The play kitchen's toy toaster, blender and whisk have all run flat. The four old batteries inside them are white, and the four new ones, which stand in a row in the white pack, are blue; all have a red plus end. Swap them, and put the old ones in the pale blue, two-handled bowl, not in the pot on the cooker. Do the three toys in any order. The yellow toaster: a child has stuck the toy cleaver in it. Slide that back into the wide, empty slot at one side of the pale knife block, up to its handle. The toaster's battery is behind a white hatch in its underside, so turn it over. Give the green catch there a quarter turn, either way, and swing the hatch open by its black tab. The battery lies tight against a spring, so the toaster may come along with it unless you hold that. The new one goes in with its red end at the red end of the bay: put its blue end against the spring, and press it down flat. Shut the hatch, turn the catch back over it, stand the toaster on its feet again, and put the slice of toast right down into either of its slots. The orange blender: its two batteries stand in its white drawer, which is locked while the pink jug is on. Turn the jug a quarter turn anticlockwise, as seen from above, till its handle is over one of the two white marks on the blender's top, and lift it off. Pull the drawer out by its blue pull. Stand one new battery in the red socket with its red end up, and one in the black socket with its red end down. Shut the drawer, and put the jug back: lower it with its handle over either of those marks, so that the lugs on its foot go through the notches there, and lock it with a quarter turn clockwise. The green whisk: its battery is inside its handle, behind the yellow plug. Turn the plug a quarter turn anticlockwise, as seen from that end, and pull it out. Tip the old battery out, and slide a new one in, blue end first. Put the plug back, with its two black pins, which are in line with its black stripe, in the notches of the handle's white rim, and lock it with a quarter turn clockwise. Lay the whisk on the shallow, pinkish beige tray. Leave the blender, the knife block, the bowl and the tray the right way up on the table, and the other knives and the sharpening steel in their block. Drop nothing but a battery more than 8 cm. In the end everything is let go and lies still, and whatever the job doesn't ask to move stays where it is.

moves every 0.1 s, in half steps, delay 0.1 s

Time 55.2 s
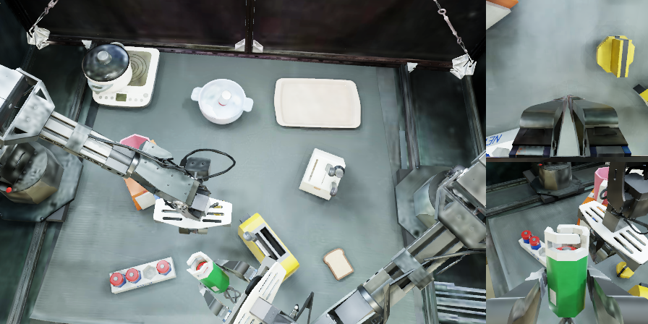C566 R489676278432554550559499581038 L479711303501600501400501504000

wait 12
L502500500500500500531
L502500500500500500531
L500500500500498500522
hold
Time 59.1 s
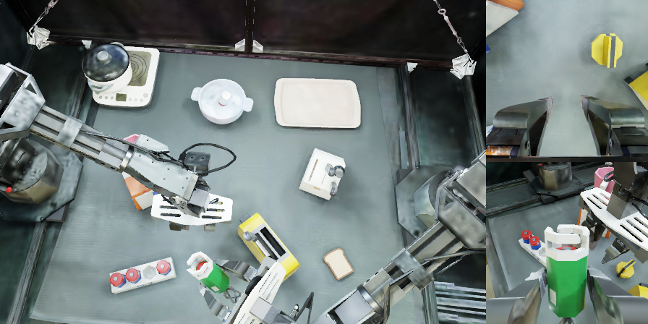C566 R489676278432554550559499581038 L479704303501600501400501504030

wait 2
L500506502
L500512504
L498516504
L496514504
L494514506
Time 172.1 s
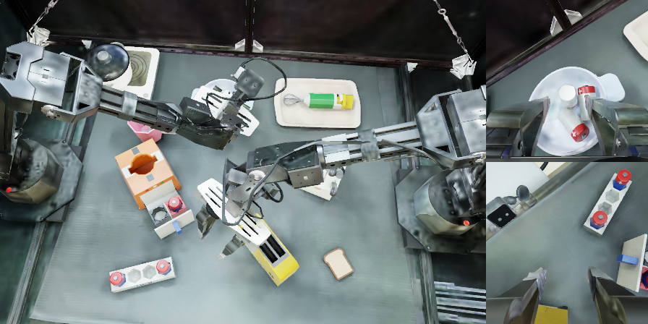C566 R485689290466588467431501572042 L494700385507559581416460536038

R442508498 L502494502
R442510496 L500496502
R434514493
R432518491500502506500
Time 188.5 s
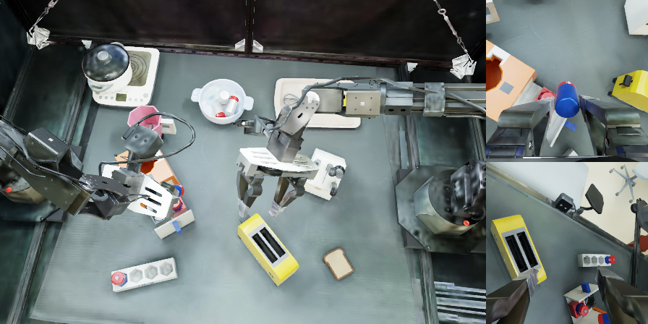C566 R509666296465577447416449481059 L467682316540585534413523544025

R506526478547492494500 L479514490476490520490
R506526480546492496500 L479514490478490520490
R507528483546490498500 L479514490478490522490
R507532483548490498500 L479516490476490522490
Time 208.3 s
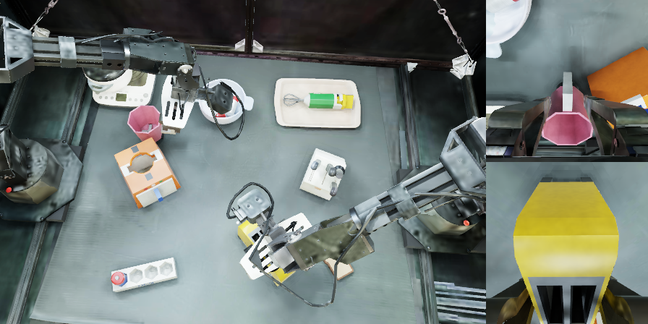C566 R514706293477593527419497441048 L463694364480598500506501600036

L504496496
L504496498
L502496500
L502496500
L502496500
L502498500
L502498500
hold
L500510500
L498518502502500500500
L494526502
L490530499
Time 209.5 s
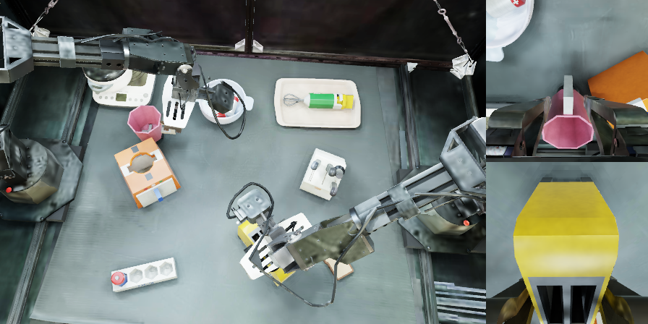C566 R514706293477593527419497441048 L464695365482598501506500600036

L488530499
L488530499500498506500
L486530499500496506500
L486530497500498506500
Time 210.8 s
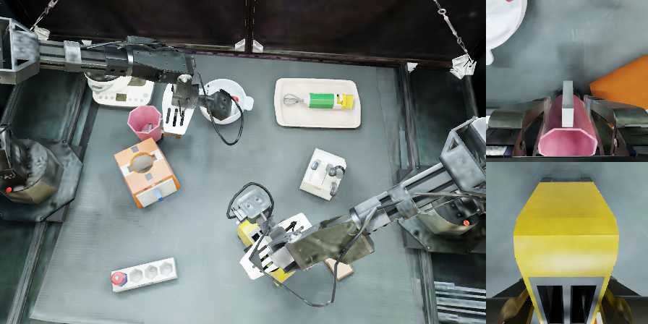C566 R514706293477593527419497441048 L462701364480598501506500600036

hold
L500502500500500500464
L500502500500498500464
L500500500500498500478
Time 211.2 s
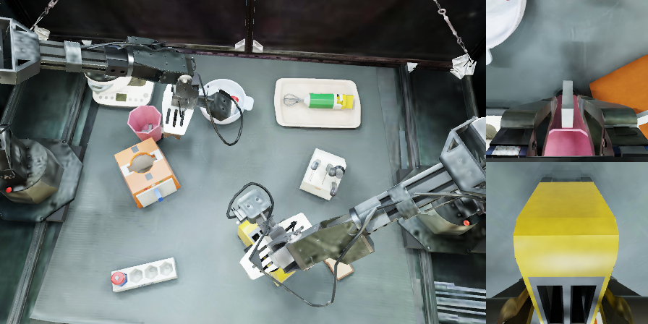C566 R514706293477593527419497441048 L462701364480598501506500600017

L500500500500500500490
L500500500500500500490
L500500500500500500490
L500456506502496496490
L501412510505492492490
L485380511507480492490
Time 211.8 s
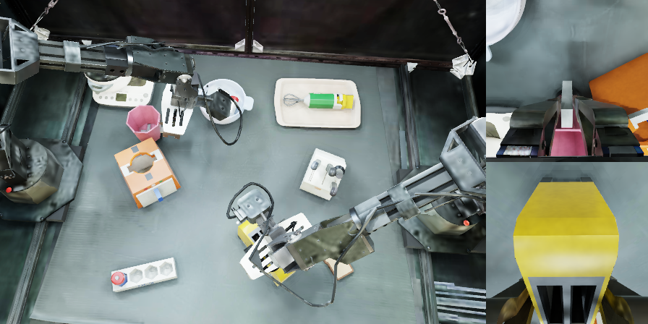C566 R514706293477593527419497441048 L461697364479598501504500600012

L469374508508468495490
L469384482506460496490
L479392456504456496490
L503408432500458496490
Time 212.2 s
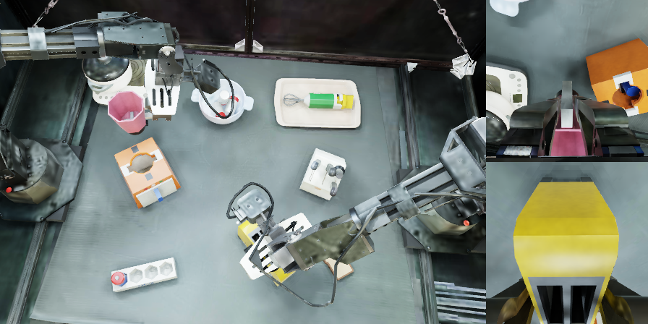C566 R514706293477593527419497441048 L455680363479598501483496598012

L524418416497460492490
L536440419495460492490
L535456432494464494490
L527472456494476496490
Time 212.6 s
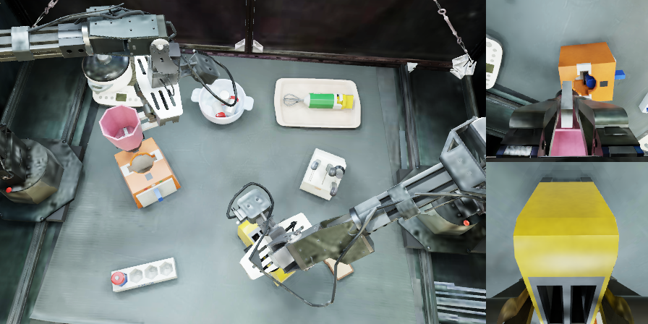C566 R514706293477593527419497441048 L458669350481598493457498590012

L518498477496490496490
L511514491
L506522496
L502524496
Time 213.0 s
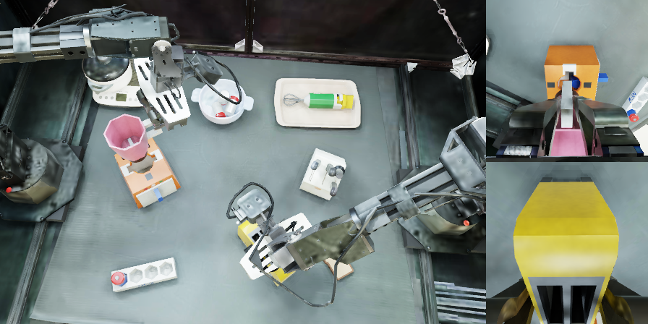C566 R514706293477593527419497441048 L460670346484598490450500586012

L502522496
L502518496
L502516496
L500516496
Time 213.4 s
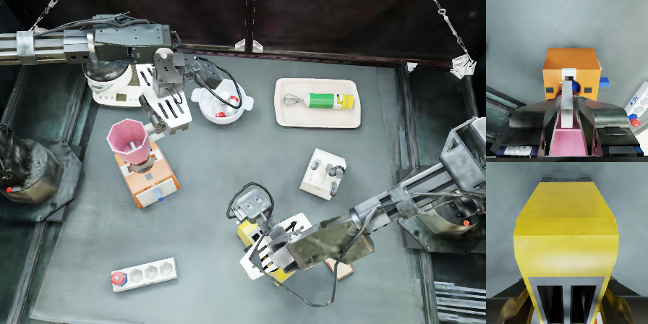C566 R514706293477593527419497441048 L460673346484598490449500586012

L500516496
L502510498
L502504496
hold
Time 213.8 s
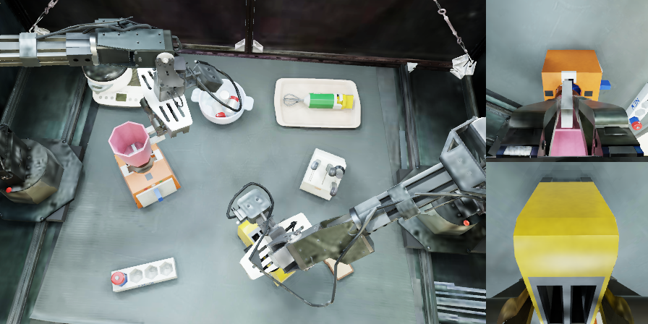C566 R514706293477593527419497441048 L460675346484598490449500586012

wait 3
L500504496500500502490
L500510496
L500514498
L500516498
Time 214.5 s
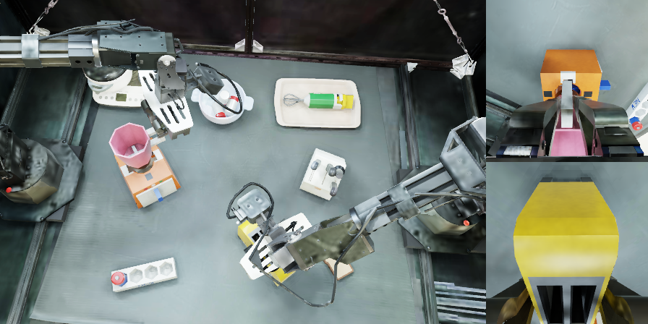C566 R514706293477593527419497441048 L460676346483598490450500586012

L500508500
L500504500
hold
hold
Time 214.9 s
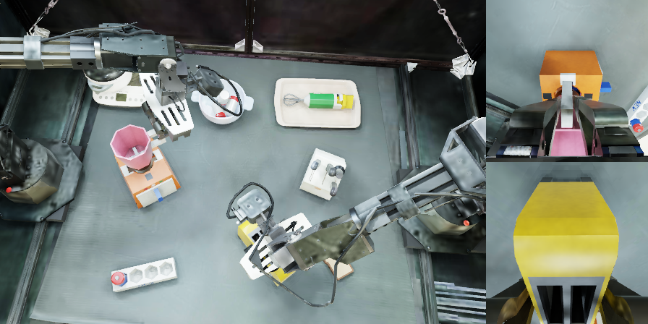C566 R514706293477593527419497441048 L460678346483598490450500586012

L500504500
L500508500
L500514500
L500516500
L500516500
L500516500
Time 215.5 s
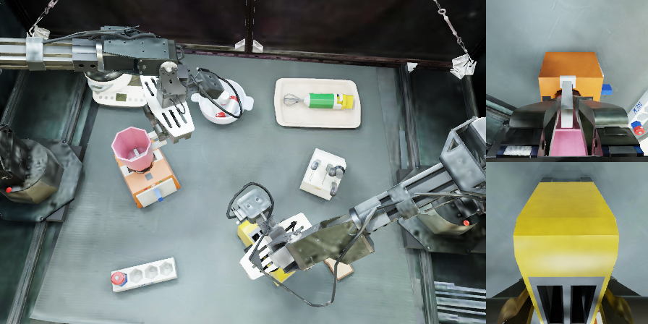C566 R514706293477593527419497441048 L460680346483598490449500586012

L500514500
L500514500
L498516500
L498514500
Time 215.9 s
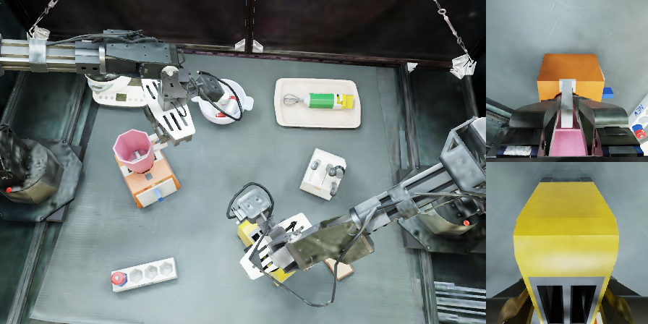C566 R514706293477593527419497441048 L461683346483598490449500586012

L500516500
L500516500
L500514500
L500508500
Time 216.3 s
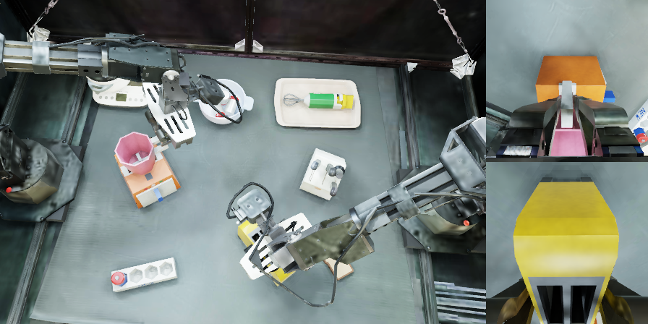C566 R514706293477593527419497441048 L461685346483598490449500586012

L498508500
L500506500
L500506500
L500506500
L498506500
L500506500
L500506500
L507502492500518500490
L515498487500534498490
L516498479500544500490
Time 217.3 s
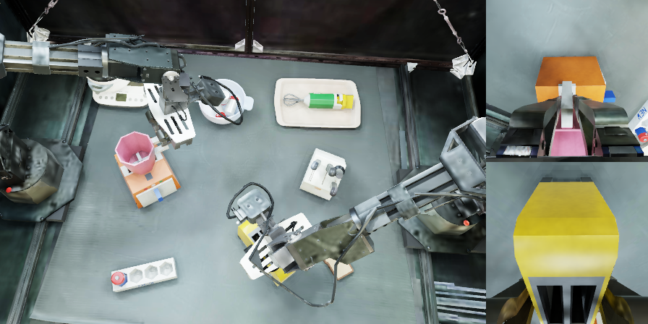C566 R514706293477593527419497441048 L461685345483598491456501590012

L514500477502546500490
L512498477502544498490
L510500477502544498490
L508500477500546500490
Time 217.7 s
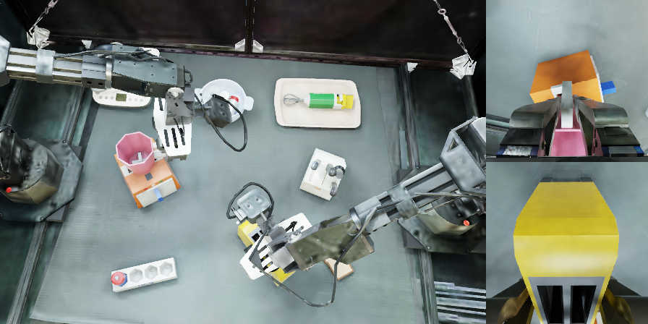C566 R514706293477593527419497441048 L463685341481598496482500598012

L508498477500546500490
L502496476500546498490
L496490478502544496490
L494492475502544496490
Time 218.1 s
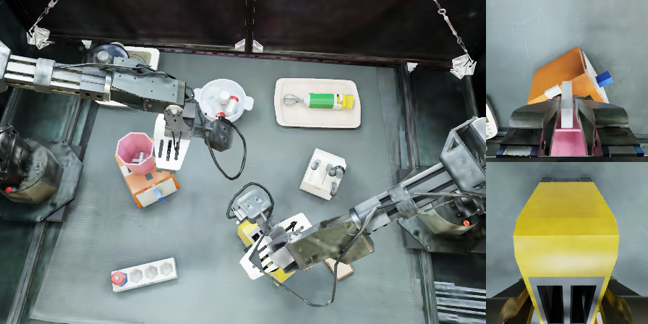C566 R514706293477593527419497441048 L463685337481598502510500599012

L494492477502544496490
L492494479502546498490
L491492481500544498490
L491494483500544498490
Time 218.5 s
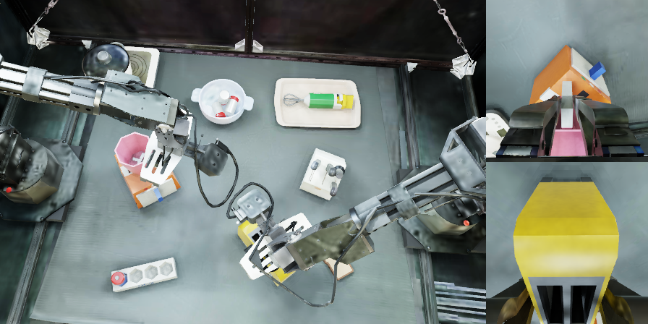C566 R514706293477593527419497441048 L462685333483598507538500593012

L489494483502544498490
L489494483502544498490
L487494483502544498490
L485494485500544498490
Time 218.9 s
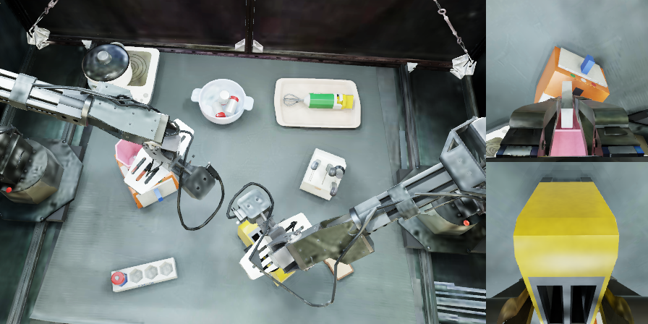C566 R514706293477593527419497441048 L460685329485598512561499579012

L485494487500546496490
L485494489502544496490
L483494489502542498490
L488496493502528498490
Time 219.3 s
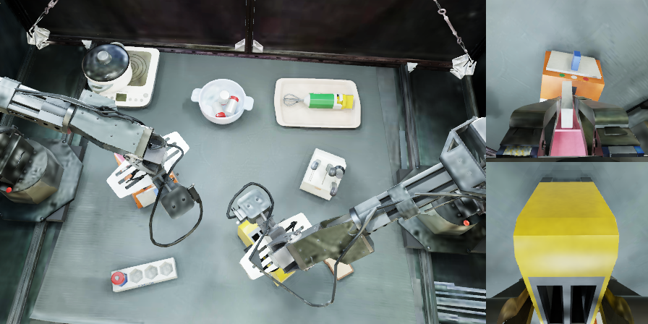C566 R514706293477593527419497441048 L457685327489598516578499562012

L490496495500526498490
L490494497500528498490
L488496497500528498490
L494496498502518498490
